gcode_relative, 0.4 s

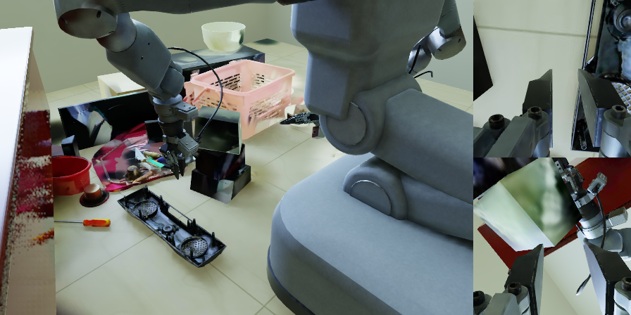R 293 -132 223, 27 96 3, -86 22 47, 30. L 360 255 156, -2 -4 -100, -16 99 -4, 18. Camera -424 737 780, 63 -57 -53, -67 -74 0

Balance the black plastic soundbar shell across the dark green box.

T1 G91 G1 X0.0 Y0.0 Z0.0 A0.0 B0.0 C0.0 S31.3
T2 G91 G1 X-1.9 Y12.1 Z-21.4 A0.8 B-0.2 C-1.7 S16.6
